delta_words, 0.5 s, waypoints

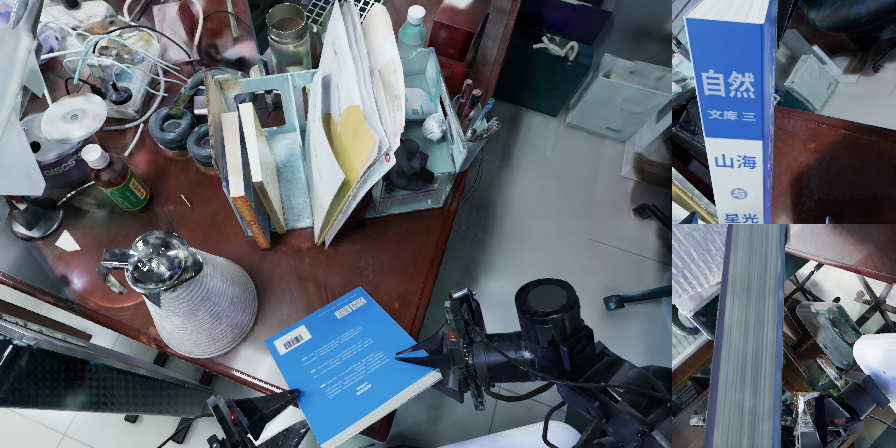R 84 605 68, -91 41 1, 32 72 -62, 15. L -50 621 11, 79 20 58, 30 70 -65, 48. Camera 779, 0 92 39, 100 0 0

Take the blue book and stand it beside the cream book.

R right 1 down 1 tipaway 0 close 15 L right 8 up 6 away 8 tipaway 2 tipright 1 close 48
